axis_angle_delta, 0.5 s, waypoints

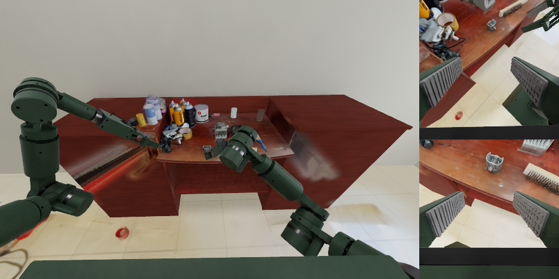R 635 -29 106, 57 24 -79, 38 -92 0, 73. L 587 245 237, 43 -43 -79, -71 -70 0, 73. Base. Camera 104 2 616, 79 0 -61, -1 -100 -1

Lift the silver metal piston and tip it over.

right position: 0.0 0.0 0.0; gripper: 7.6
left position: 0.0 0.0 0.0; gripper: 7.6
base: 2.4 0.5 0.0
